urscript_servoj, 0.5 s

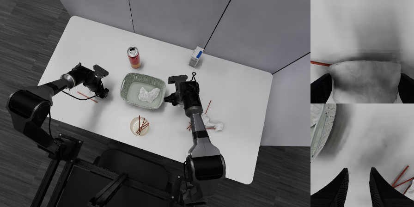R joints 24 112 -88 1 66 -5, 366 -132 117, 4 7 -100, 47 -88 -5, 24. L joints -6 108 -57 0 44 14, 310 269 25, -3 0 -100, -29 -96 0, 81. Camera 147 -100 945, 20 7 -98, 32 -95 0
servoj([0.4218, 1.9621, -1.5379, 0.0255, 1.1548, -0.0892]) # right
rq_move(193) # right
servoj([-0.1087, 1.8781, -0.9940, -0.0067, 0.7594, 0.2425]) # left
rq_move(48) # left

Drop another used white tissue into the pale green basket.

servoj([0.2439, 1.9549, -1.3854, -0.0016, 1.0856, 0.1066]) # right
servoj([-0.2088, 1.7671, -1.1924, -0.0024, 1.0094, 0.2414]) # left
rq_move(152) # left
